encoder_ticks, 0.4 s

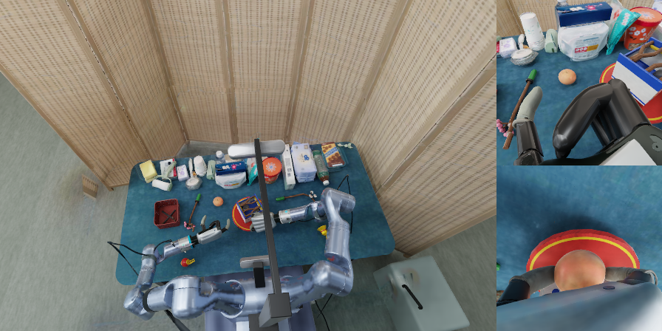R joints 73 -78 -14 -79 -118 59 -30, 337 -34 107, 32 13 -94, -37 93 0, 47, tips -10 88 125, -22 132 146, -32 80 99, -43 85 79, -59 88 69. L joints -3 -98 -67 -70 -152 74 34, 349 164 168, 85 -18 -50, -21 -98 0, 100, tips 19 69 140, 28 158 142, 27 81 76, 46 85 70, 60 86 57. Camera -117 35 1324, 54 -3 -84, -8 -100 -2
2880,1160,1893,1150,706,2723,1703,47,-10,88,125,-22,132,146,-32,80,99,-43,85,79,-59,88,69,2016,933,1287,1257,315,2895,2436,100,19,69,140,28,158,142,27,81,76,46,85,70,60,86,57

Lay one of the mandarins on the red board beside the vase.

2859,1099,1893,1213,698,2726,1704,0,-10,87,126,-22,131,146,-32,80,99,-43,85,79,-59,88,69,2016,933,1287,1257,315,2895,2436,105,19,69,140,28,158,142,27,81,76,46,85,70,60,86,57
